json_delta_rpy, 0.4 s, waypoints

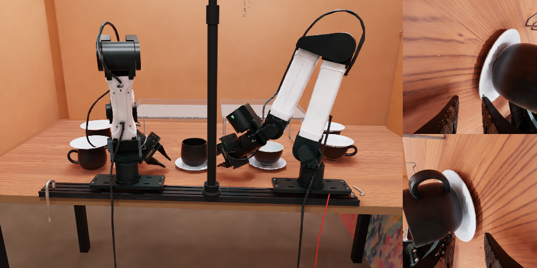R 154 -2 48, 55 58 -60, -41 -44 -80, 27. L 164 173 35, 32 -65 -69, 35 -59 73, 26. Camera -806 8 443, 95 5 -31, 5 -100 0

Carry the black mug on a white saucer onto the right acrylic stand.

{"right": {"position": {"x": -7.4, "y": 1.4, "z": -20.2}, "rotation": {"roll": 0.0, "pitch": -0.1, "yaw": 4.0}, "grip": 0.27}, "left": {"position": {"x": 1.8, "y": -8.5, "z": -4.5}, "rotation": {"roll": -5.7, "pitch": -4.3, "yaw": -2.6}, "grip": 0.26}}
